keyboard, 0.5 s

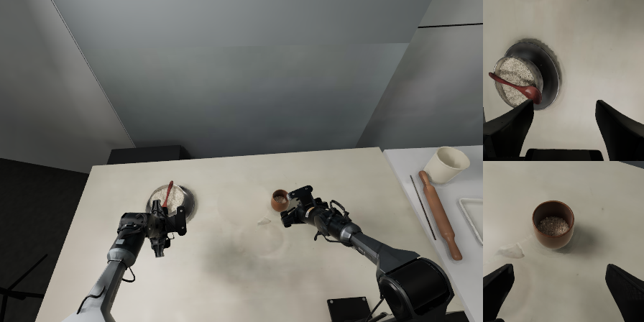R 179 812 432, -20 79 58, 93 -3 36, 100. L -258 761 342, -2 93 37, 14 37 -92, 68. Camera 914, -2 78 63, 100 2 0

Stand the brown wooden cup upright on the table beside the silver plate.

R> a5 f4 w8 L> d2 r2 s3 e2 z2
